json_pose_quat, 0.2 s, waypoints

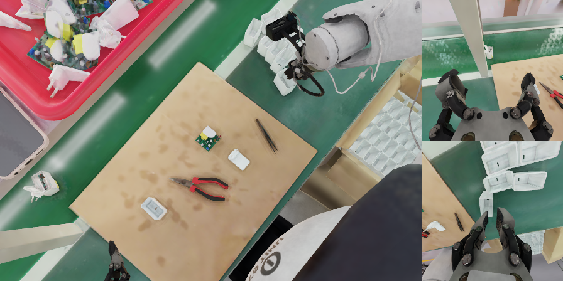R 292 -404 82, 17 -6 -98, -32 -95 0, 17. L 355 249 184, 96 -13 -26, -14 -99 0, 120. Camera 232 -3 898, 13 -15 -98, -76 -65 0
{"right": {"position": [0.292, -0.404, 0.082], "rotation": [0.013, 0.982, -0.163, 0.091], "gripper": 0.017}, "left": {"position": [0.355, 0.249, 0.184], "rotation": [0.041, 0.791, -0.055, 0.607], "gripper": 0.120}}

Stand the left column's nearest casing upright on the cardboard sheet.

{"right": {"position": [0.293, -0.405, 0.063], "rotation": [0.011, 0.983, -0.164, 0.088]}}
